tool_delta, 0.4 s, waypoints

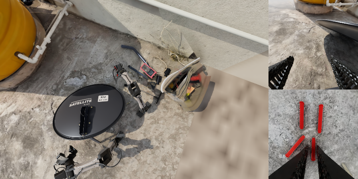R -169 1287 440, -22 92 34, 84 0 54, 25. L -583 1004 -364, -59 55 59, 69 -4 72, 94. Camera 1301, 0 99 17, 100 0 0

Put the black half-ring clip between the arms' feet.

R506501464500498500501 L500500500500500500500
